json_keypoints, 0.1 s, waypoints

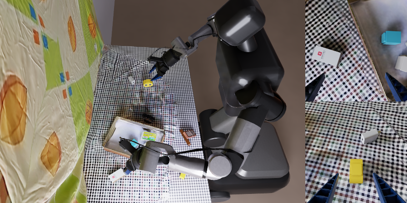R 384 -296 91, 64 7 -77, 12 -99 0, 61. L 498 279 120, 36 -29 -89, -65 -76 -2, 101. Camera 413 694 1259, -2 -56 -83, -100 3 0
{"right": {"points": [307.8, -304.4, 182.9, 379.5, -255.5, 90.7, 389.1, -335.6, 91.0]}, "left": {"points": [454.9, 313.1, 226.9, 458.5, 233.0, 119.2, 537.1, 324.5, 121.3]}}

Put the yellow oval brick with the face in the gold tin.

{"right": {"points": [311.7, -304.8, 174.2, 383.5, -256.4, 82.0, 393.0, -336.2, 82.4]}, "left": {"points": [456.2, 313.6, 227.2, 458.0, 233.4, 119.6, 537.2, 324.0, 120.7]}}
